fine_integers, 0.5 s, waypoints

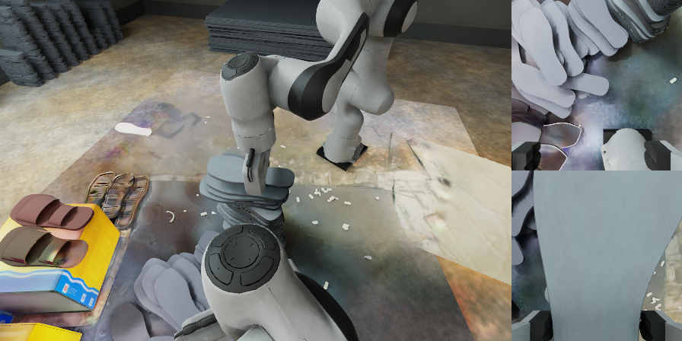R 255 68 377, -17 -3 -98, 11 -99 1, 62. L 201 386 343, -1 3 -100, -79 -61 -1, 78. Camera 169 457 832, 18 -64 -74, -96 -27 0
25489,6801,37733,31062,1665,-2717,6185,20073,38563,34250,-27998,13784,321,7800

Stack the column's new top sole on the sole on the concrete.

32891,-11324,36129,31059,1675,-2713,4494,20066,38568,34244,-27994,13783,332,7800
